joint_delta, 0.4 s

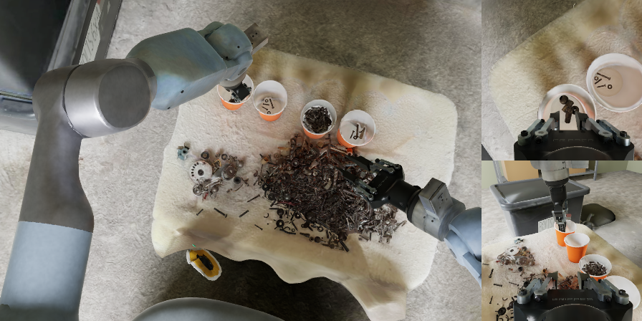R joints 9 24 -75 97 61 4 -20, 482 -129 171, 39 75 -54, 89 -46 0, 30. L joints -34 -83 121 -56 -128 39 2, 615 132 54, 13 -1 -99, -56 -82 -7, 24. Camera 132 -10 1302, 26 7 -96, 25 -97 0

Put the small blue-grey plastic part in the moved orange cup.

L401536480391372520391501
